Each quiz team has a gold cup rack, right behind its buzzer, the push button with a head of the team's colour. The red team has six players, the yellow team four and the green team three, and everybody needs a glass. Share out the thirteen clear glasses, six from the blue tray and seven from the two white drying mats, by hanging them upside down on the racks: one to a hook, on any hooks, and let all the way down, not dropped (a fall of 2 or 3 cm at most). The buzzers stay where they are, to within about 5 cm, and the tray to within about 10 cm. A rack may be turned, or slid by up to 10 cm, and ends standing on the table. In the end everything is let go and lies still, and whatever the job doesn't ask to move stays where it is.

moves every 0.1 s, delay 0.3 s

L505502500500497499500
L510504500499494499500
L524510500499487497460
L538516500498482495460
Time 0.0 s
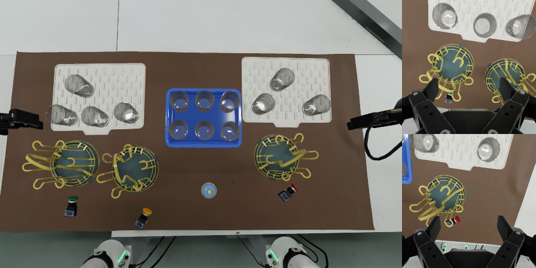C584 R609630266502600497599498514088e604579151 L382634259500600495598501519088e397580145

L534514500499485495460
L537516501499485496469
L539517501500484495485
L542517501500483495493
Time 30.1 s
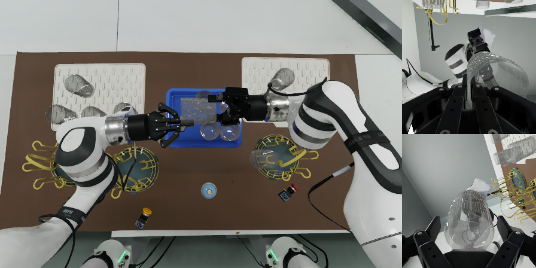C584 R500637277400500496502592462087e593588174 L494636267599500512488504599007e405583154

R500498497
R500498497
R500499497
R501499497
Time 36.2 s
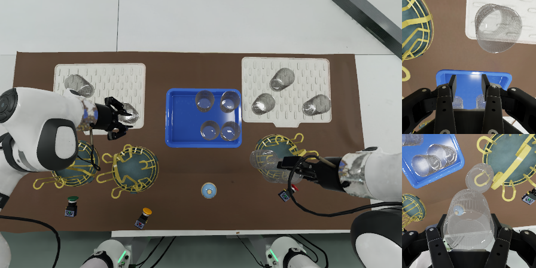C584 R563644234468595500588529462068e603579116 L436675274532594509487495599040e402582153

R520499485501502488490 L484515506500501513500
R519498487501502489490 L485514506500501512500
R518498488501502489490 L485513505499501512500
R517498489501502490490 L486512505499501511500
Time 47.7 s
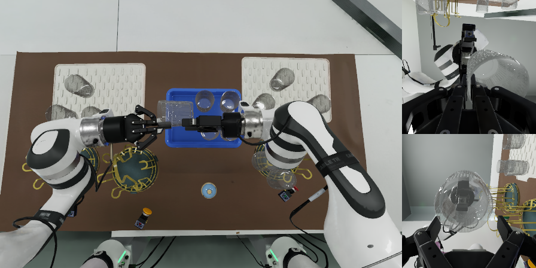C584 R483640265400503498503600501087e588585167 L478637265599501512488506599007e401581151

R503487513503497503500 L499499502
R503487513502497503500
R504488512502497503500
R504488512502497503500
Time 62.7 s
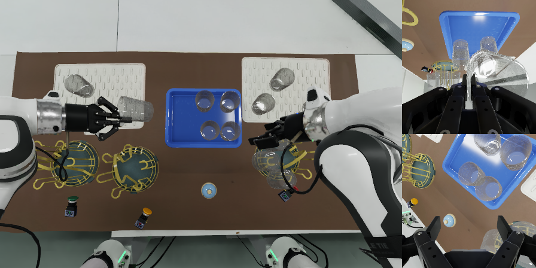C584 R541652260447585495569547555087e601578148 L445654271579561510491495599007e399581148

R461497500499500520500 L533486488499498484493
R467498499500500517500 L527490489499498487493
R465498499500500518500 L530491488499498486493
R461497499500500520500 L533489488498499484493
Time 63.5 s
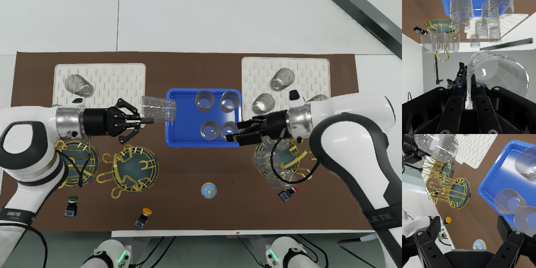C584 R520648261420559493548571552087e599579153 L465642269594531511490496599007e400581149

R464498498500500518500 L523498492497499487493
R460496498500501520500 L523498493497499486493
R467496497500500516500 L517499493497499489493
R465497496500500518500 L513503493497500492493
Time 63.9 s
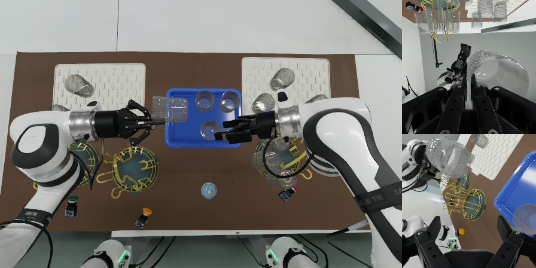C584 R509646262410544494535579550087e597580156 L474638268598515511489496599007e401581150

R462493496500500521500 L510503494497500494493
R461491497500500524500 L506504494497499496493
R463493499500500524500 L504505494497499498493
R472494503500500519500 L502507494
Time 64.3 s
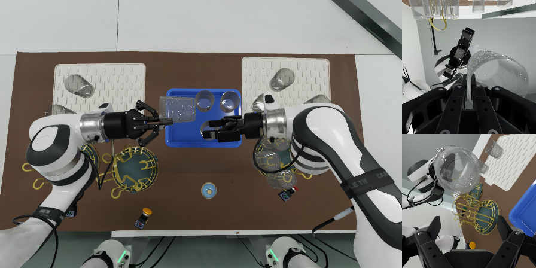C584 R499645263404527495522585548087e594582160 L480635268599503511489497599007e402582152

R480493507500500515500 L501507493
R488489514501499509500 L501508493
R493484519502499506500 L501508493
R495485516502499504500 L500507494
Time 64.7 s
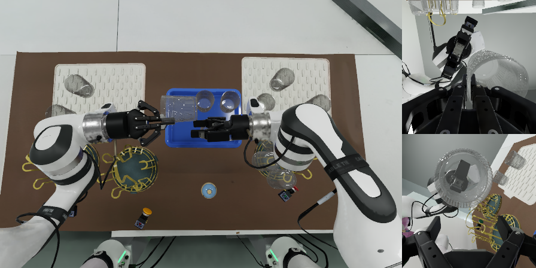C584 R489643263400506496504589545087e591584165 L481634268599500512488498599007e402582153

R497486517501499504500 L500504495
R499488517500499503500 L499501497
R499489516500499503500 L498498499
R499491514500499503500 L498497499
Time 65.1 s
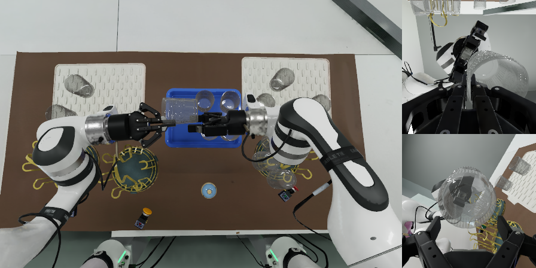C584 R487641267400502496500589546087e589586169 L481636267599500511489500599007e402582153

R499492511499498503500 L498497500
R499493510499498502500 L498498500
R499492510
R499493509
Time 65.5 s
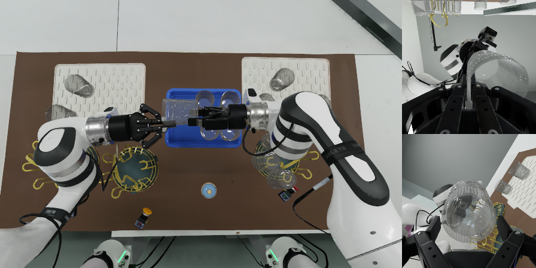C584 R487639271400501497500588547087e589587171 L481637266599500511489500599007e402582153

R499493508
R500494507
R500496504
R500497502
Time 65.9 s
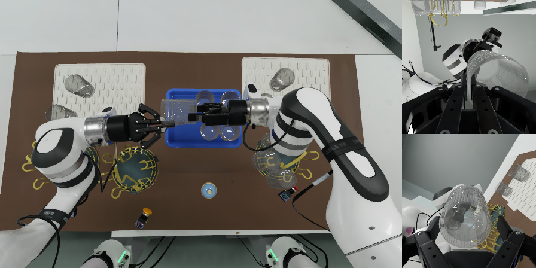C584 R487638273400501497499588547087e589588172 L481636266599500512488500599007e402582152

R500498501
R499498500
R499497500
hold
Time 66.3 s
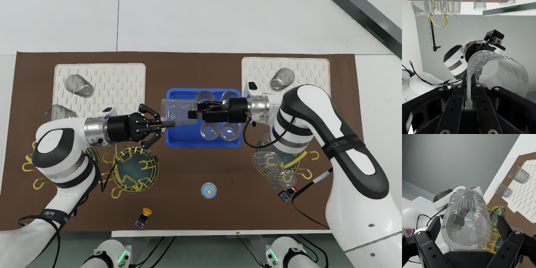C584 R487637275400501497499588547087e588588173 L481636266599500512488500599007e402582152

hold
R498501499
R498502498
R498502497
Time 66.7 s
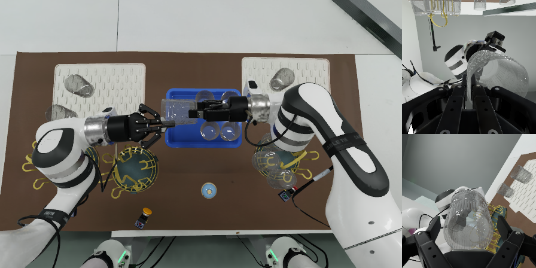C584 R487636275400499496497589546087e588589174 L481636266599500512488500599007e402582152

R499501498
hold
hold
hold
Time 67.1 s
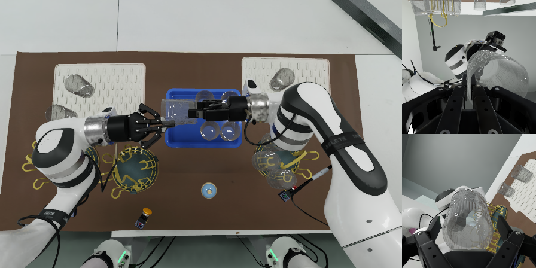C584 R487636275400499495497589546087e588589174 L481636266599500512488500599007e402582152

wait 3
R500499499500501500460
R500499499500501500460
R500499499500501500460
R500500499500501500460
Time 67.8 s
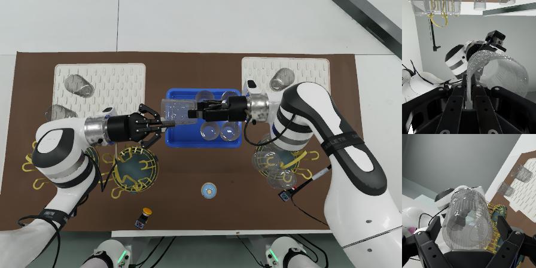C584 R487637275400500495497589546087e588589174 L481636266599500512488500599007e402582152

R500500499500501500460
R500500499500501500460
R500500499500501500460 L501499499500501500533
L501499499500501500533
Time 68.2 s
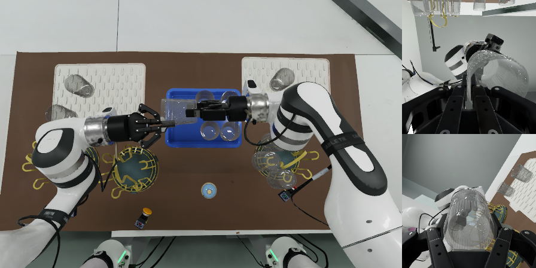C584 R487637275400500495497589546068e588589174 L481636266599500513487500599007e402582152

R502500499 L497499499501501500533
R504499498 L494501498500501500521
R509497498 L486504497500501500508
R513496499 L480505497
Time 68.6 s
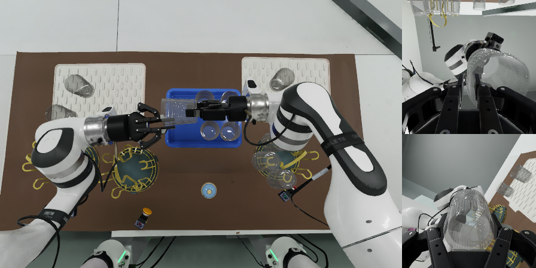C584 R487637275400500495498589546068e588589174 L481636267599500513487500599025e402582152

R522495495501500498490 L470509498499501503500
R529494490501499495490 L463513499499501507500
R538492480501499491490 L457517501498501512500
R544489473501499487490 L455519504498501515500
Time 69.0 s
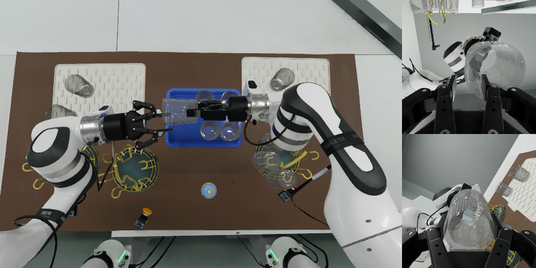C584 R488638276400501496499589546068e588589174 L478634267599500513487499599040e401582151

R543488471500499487490 L459518505498501516500
R543488468500500487490 L462520509498500516500
R543490466501500487490 L463523511498500517500
R544493465501500486490 L462526514498499517500
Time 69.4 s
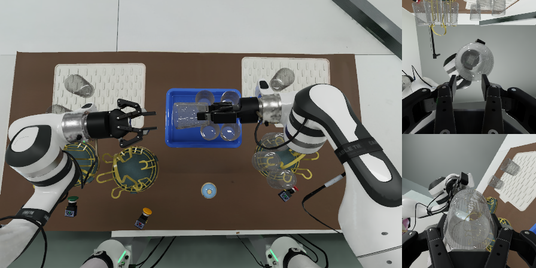C584 R497639273401512494508588547068e591586169 L466638269599510513487499599040e399581151

R536494470500501489490 L470523512498500514500
R536494470500501489490 L469525514498500514500
R537495469500501488490 L468529515498500516500
R540496467501500486490 L465532519498500517500
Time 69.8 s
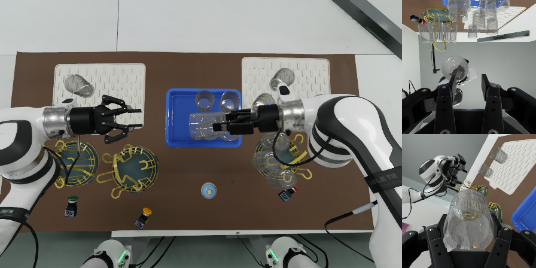C584 R509637265404527494521585549068e597581159 L455641271596525513487499599040e398581150

R533495473501500490490 L472528517498500514500
R534494473501501489490 L470528518497500514500
R537496472501501488490 L468531519497500515500
R541497469501500485490 L463533521497500517500
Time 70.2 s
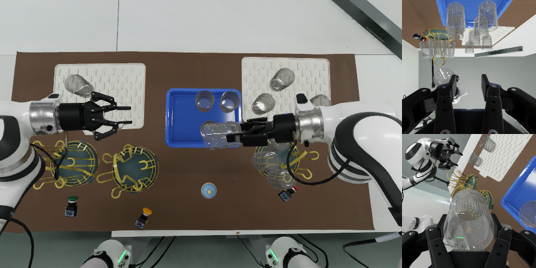C584 R518637259408539493531581549068e601578150 L448644273592537514486498599040e397581151

R532496475501501490490 L471528517498500513500
R533495474501500489490 L469528518498500514500
R536498473500500487490 L466531518497501516500
R541500471500500485490 L462532520497500518500
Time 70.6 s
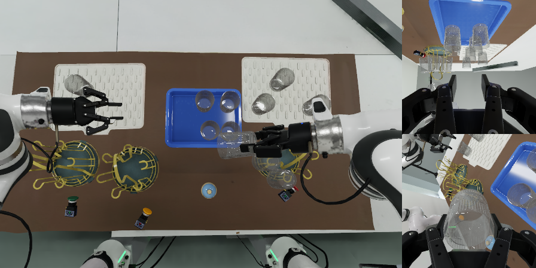C584 R529637252415553494543575551068e604577141 L438650278585551514485497599040e397582153

R544498469500500484490 L458533522497500518500
R545498467500499484490 L457534523497500519500
R543498468500499484490 L458534522497500518500
R543500470500499484490 L457535523497500519500
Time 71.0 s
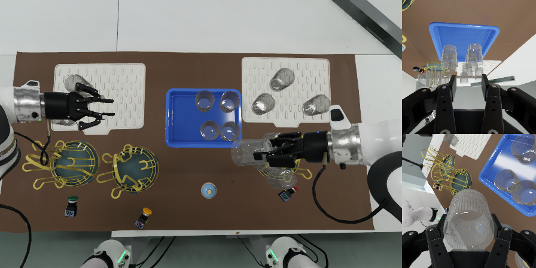C584 R540638247424565496553567552068e607577133 L428655281576563514485496599040e396583157

R543502471500499483490 L457535523497500519500
R541504473500499483490 L458534522497500518500
R542504474500500483490 L458534522497501519500
R543505475500500482490 L456534523497501519500
